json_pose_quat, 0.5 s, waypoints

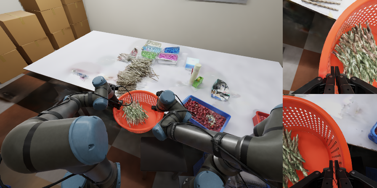R 464 -118 842, 41 0 -91, -5 -100 -3, 7. L 482 191 836, 15 -24 -96, -5 -97 24, 5. Camera -109 -2 1603, 70 2 -72, 4 -100 0
{"right": {"position": [0.464, -0.118, 0.842], "rotation": [0.008, -0.978, 0.028, -0.209], "gripper": 0.007}, "left": {"position": [0.482, 0.191, 0.836], "rotation": [0.120, 0.990, -0.014, 0.078], "gripper": 0.005}}

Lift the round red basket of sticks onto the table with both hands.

{"right": {"position": [0.584, -0.221, 0.902], "rotation": [0.014, -0.978, 0.017, -0.209], "gripper": 0.000}, "left": {"position": [0.593, 0.088, 0.898], "rotation": [0.116, 0.990, 0.000, 0.083], "gripper": 0.000}}
